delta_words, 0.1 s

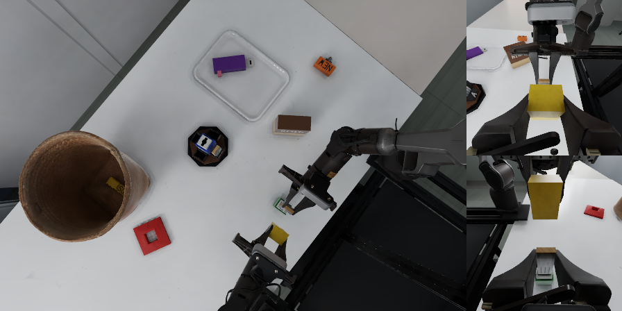R 151 799 -75, -51 49 -71, -80 2 59, 26. L 106 743 -138, 49 54 68, 81 1 -59, 40. Camera 938, 0 100 7, 100 0 0

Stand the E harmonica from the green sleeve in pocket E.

R left 2 up 3 away 1 cw 1 close 26 L right 0 tipaway 0 close 40
